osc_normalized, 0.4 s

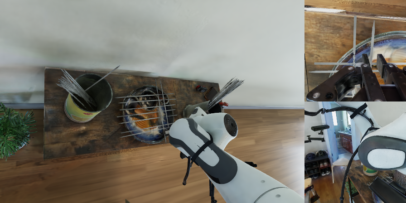R 471 -280 74, 3 0 -100, -7 100 0, 19. Camera 447 197 769, 20 -51 -84, -12 -86 49

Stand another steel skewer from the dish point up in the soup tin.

[-0.018, 0.004, -0.057, 0.000, 0.000, 0.000, 0.57]
